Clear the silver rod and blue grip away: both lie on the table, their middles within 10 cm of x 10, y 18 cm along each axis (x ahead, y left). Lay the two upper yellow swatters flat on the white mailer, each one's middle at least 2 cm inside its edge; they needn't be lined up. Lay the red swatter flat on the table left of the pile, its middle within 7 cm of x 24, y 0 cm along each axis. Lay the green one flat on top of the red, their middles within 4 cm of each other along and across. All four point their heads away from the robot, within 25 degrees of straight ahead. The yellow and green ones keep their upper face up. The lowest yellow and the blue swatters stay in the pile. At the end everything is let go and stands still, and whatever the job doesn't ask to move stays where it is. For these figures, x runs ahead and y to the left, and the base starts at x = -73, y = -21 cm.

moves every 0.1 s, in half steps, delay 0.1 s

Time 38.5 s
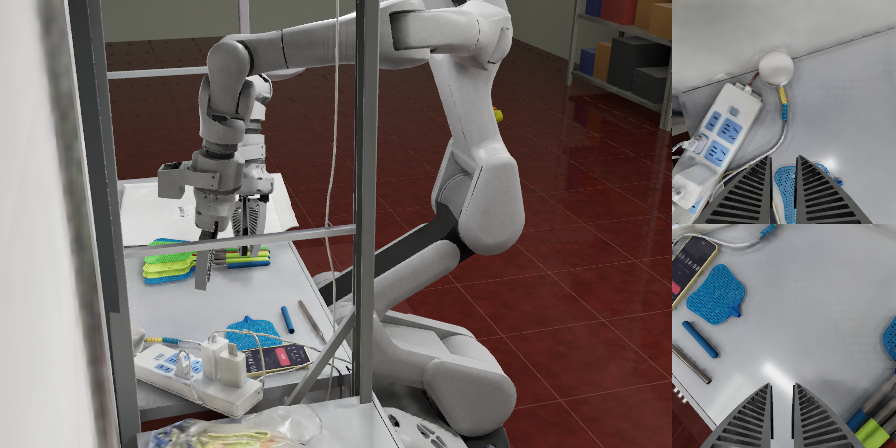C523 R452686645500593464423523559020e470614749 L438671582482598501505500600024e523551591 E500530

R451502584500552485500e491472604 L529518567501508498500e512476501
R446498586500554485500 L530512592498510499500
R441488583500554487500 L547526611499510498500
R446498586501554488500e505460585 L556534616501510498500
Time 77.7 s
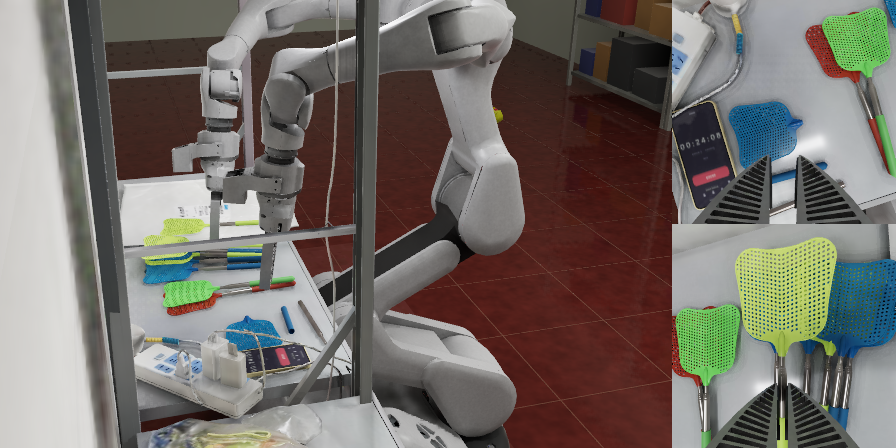C523 R432690664493598479487520597007e462590761 L465680599486599501505500600025e540549581 E500530

hold
R499500510
R496500520
R491502547
R488504569
R483504603
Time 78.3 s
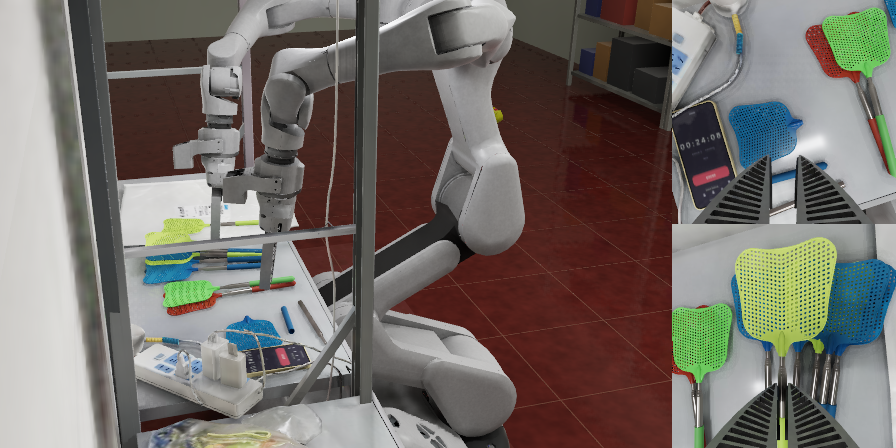C523 R431690669494598479487520597007e463589766 L465680599486599501505500600025e540549581 E500530

R479504625498500499494
R476504635
R475504636
R478504635500500500494
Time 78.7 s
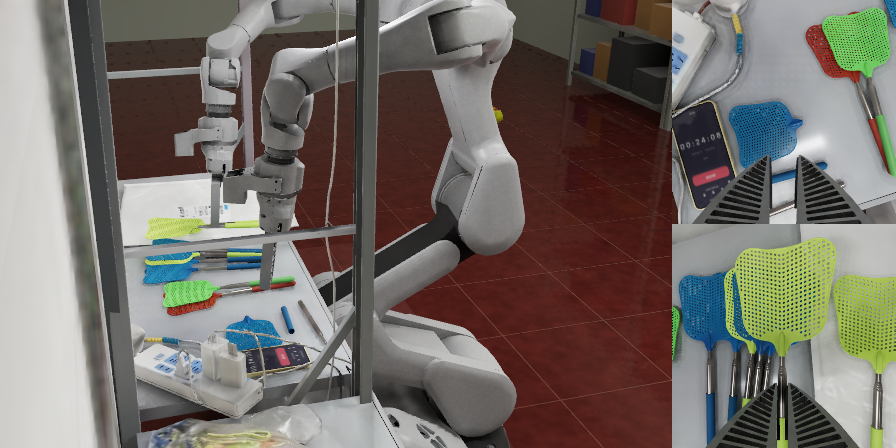C523 R428690693494597478487521597007e468588784 L465680599486599501505500600025e540549581 E500530

R478504635
R480504634498500499494
R480504636
R480506640
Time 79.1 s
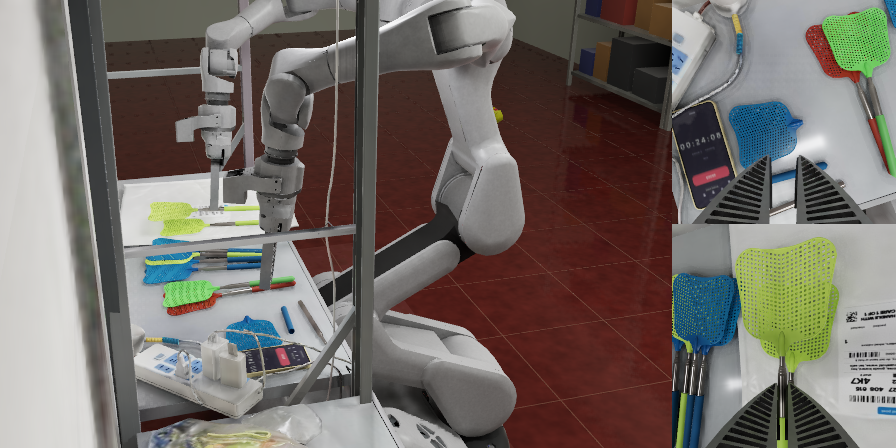C523 R424690718495597477486522596007e477587799 L465680599486599501505500600025e540549581 E500530

R481506638500500500494
R486520615
R489532590
R494540548
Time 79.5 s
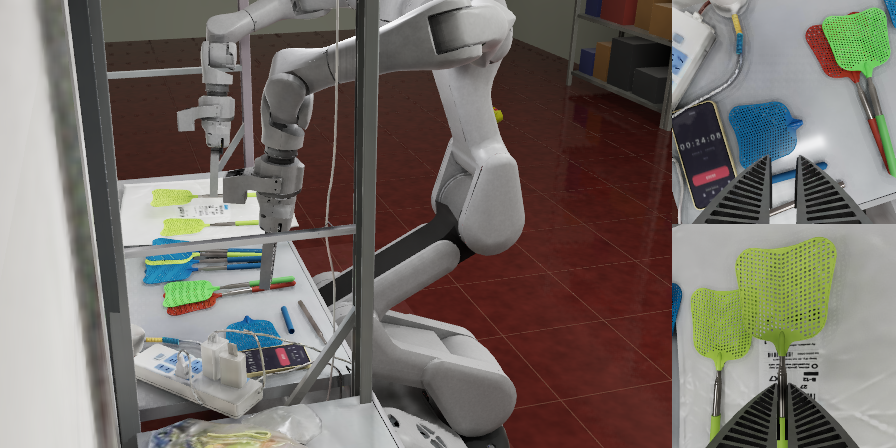C523 R420692742494597476485523596007e485588807 L465680599486599501505500600025e540549581 E500530

R500544521
R503534505
R501526504
R500516506
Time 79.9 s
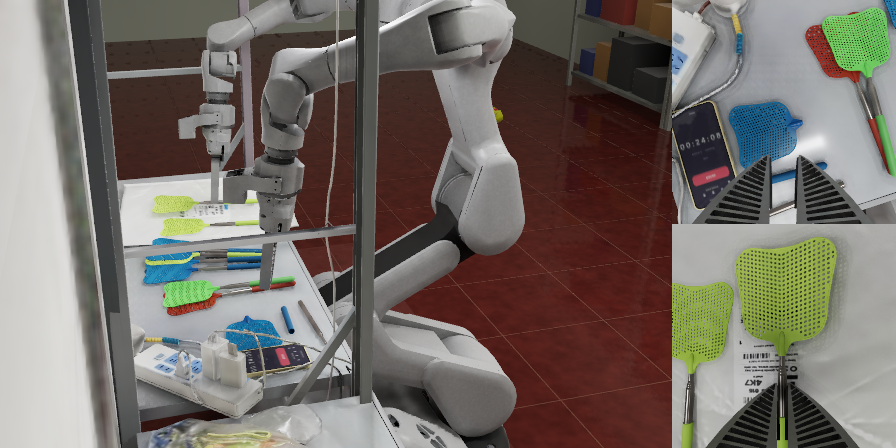C523 R420698746495597476485523596007e486590807 L465680599486599501505500600025e540549581 E500530

R500510506
R500506506
R500506506
R500506506
R500506506
R501506504
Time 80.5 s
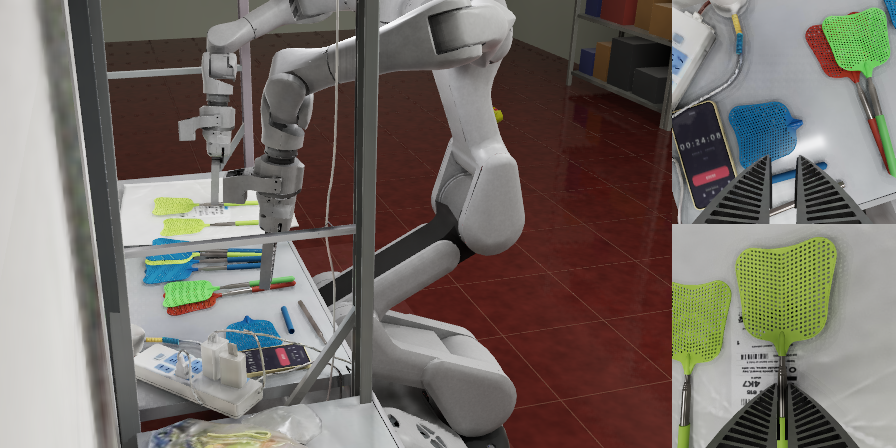C523 R420699746495597476485523596007e486590807 L465680599486599501505500600025e540549581 E500530

R501504504
R501504504
R501502502
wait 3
R500500500500500500520
R500500500500500500520
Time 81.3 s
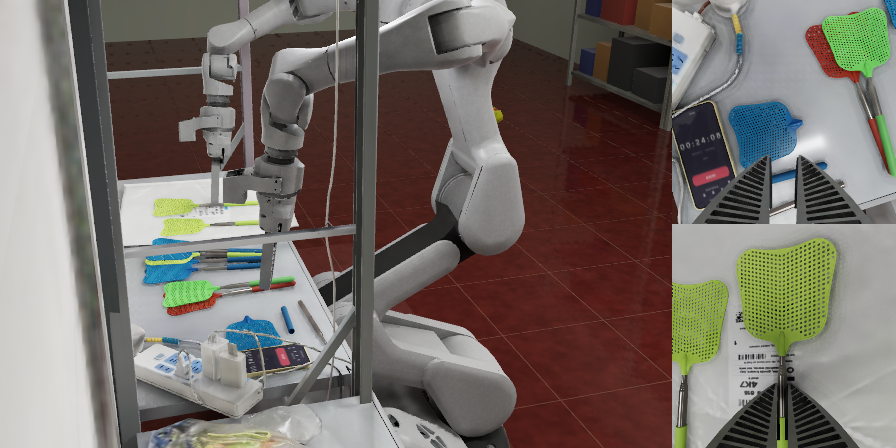C523 R420700746494597476486523596007e486590807 L465680599486599501505500600025e540549581 E500530

R500500500500500500516
hold
hold
hold
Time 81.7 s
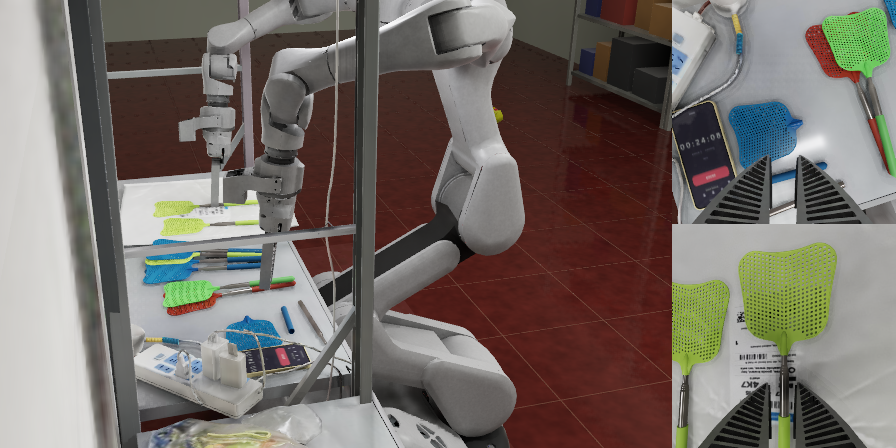C523 R420700746494597476486523596024e486590807 L465680599486599501505500600025e540549581 E500530

hold
R499492502
R501484502
R501462502
R503442497
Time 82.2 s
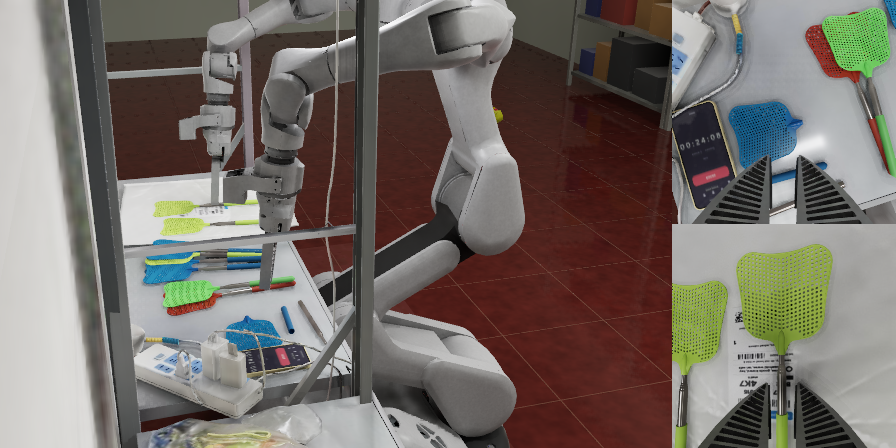C523 R420698748494597477486522597025e486590807 L465680599486599501505500600025e540549581 E500530

R508414486
R515392475
R514402475
R510422478
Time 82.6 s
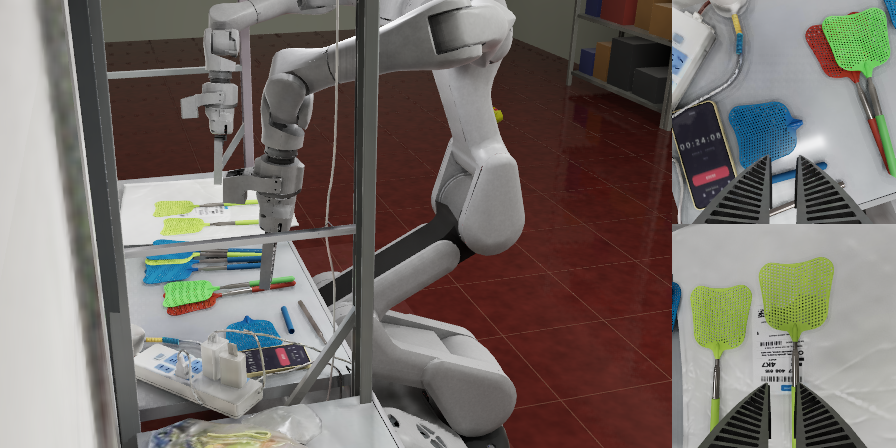C523 R423683746495597477486522597025e488586810 L465680599486599501505500600025e540549581 E500530

R511448482
R508462486
R505480491
R500490494e498484499
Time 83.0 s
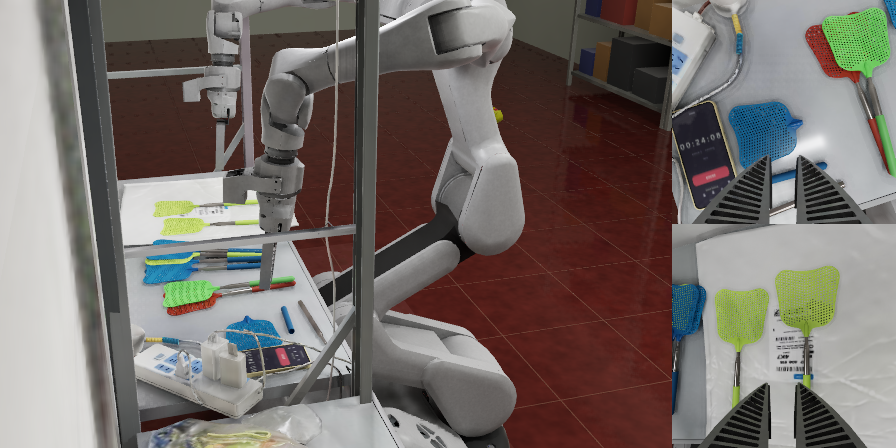C523 R425673744494597477486522597025e489583811 L465680599486599501505500600025e540549581 E500530

R502494494e498486499
R486482492
R491490493
R495494494
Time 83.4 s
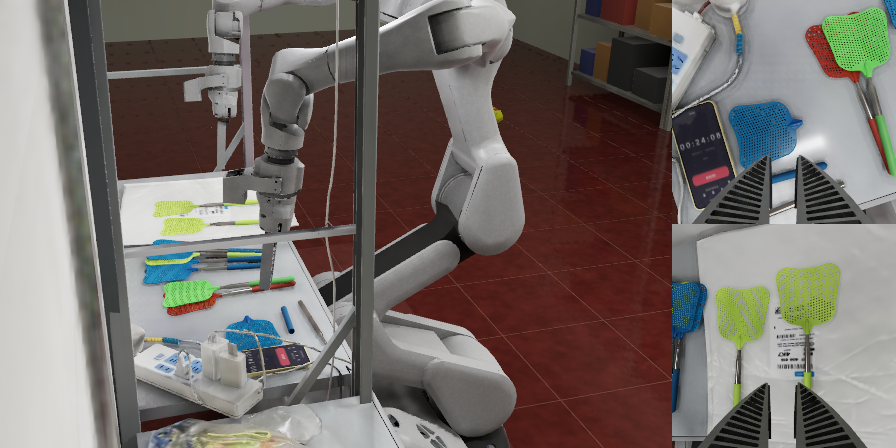C523 R426673743495597477486522596025e490581811 L465680599486599501505500600025e540549581 E500530

hold
hold
hold
hold
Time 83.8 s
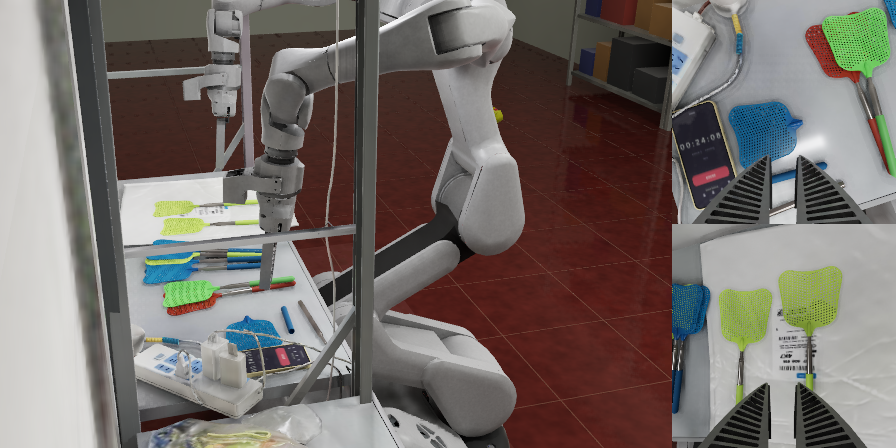C523 R425673743495597476486523596025e489581811 L465680599486599501505500600025e540549581 E500530

hold
hold
hold
hold
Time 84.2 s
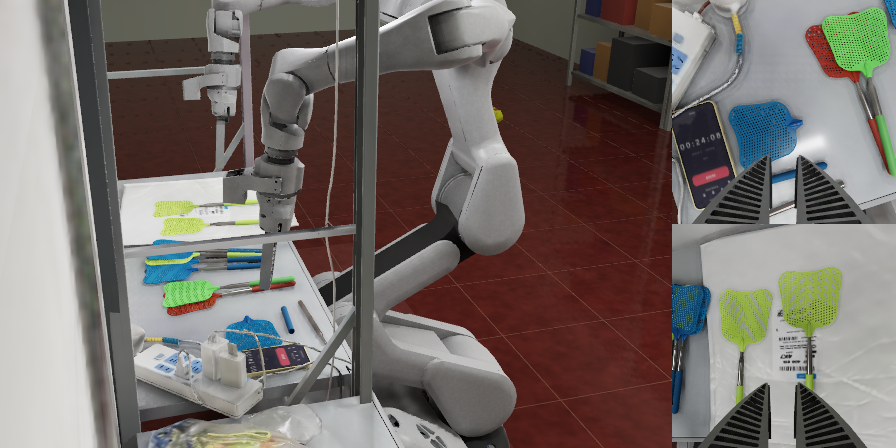C523 R425672743494597476486523596025e489581811 L465680599486599501505500600025e540549581 E500530

hold
hold
hold
hold
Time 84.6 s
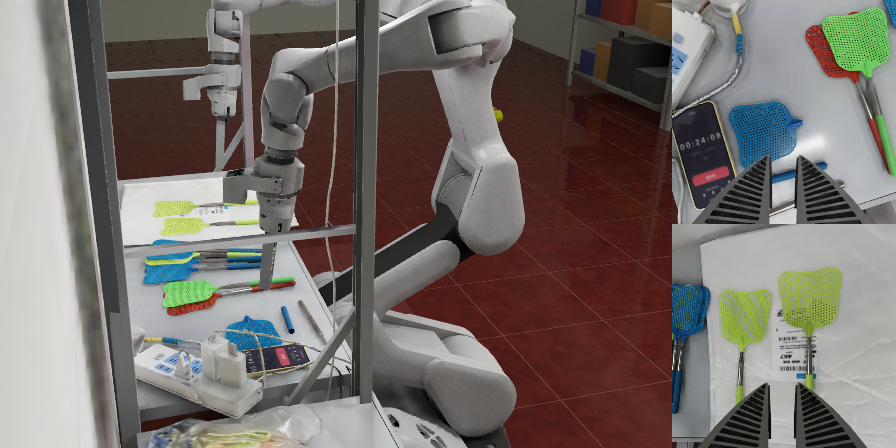C523 R425672743495597476486523596025e489581811 L465680599486599501505500600025e540549581 E500530

done
